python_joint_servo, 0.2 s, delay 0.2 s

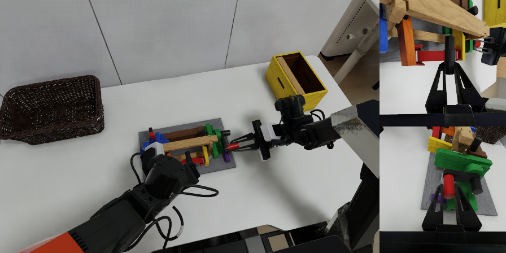R joints 5 115 -39 -18 74 -68, 294 -144 76, 8 96 -25, 97 -2 24, 15. L joints -54 102 -51 -9 3 -65, 248 -5 105, 52 -59 -62, -3 -74 67, 12. Camera 43 44 671, 49 -11 -86, -22 -98 0
right.servo_j([0.094, 2.014, -0.681, -0.310, 1.286, -1.195])
right.gripper.move(0.015)
left.servo_j([-0.944, 1.779, -0.897, -0.164, 0.055, -1.132])
left.gripper.move(0.012)

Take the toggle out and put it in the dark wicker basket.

right.servo_j([0.096, 2.011, -0.671, -0.327, 1.272, -1.191])
right.gripper.move(0.000)
left.servo_j([-0.956, 1.744, -0.926, -0.127, 0.055, -1.136])
left.gripper.move(0.000)
